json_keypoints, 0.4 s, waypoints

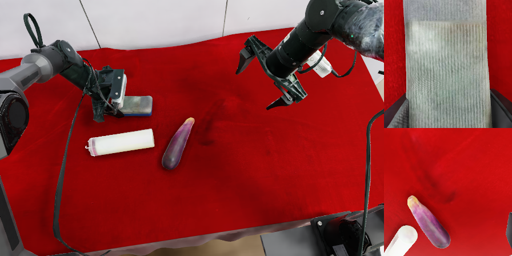R 325 -182 180, 5 34 -94, -83 -51 -23, 99. L 418 157 21, -8 -39 -91, -99 15 2, 51. Camera -4 15 715, 42 -6 -90, -15 -99 0
{"right": {"points": [318.7, -222.4, 292.6, 374.0, -151.6, 193.4, 275.7, -212.2, 166.3]}, "left": {"points": [427.9, 204.0, 130.8, 382.6, 162.0, 21.9, 453.1, 151.2, 20.1]}}

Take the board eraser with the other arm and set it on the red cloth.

{"right": {"points": [318.8, -222.4, 292.5, 374.4, -151.3, 193.3, 275.2, -212.4, 166.0]}, "left": {"points": [429.6, 202.6, 122.2, 395.1, 157.0, 13.8, 444.5, 149.8, 12.6]}}
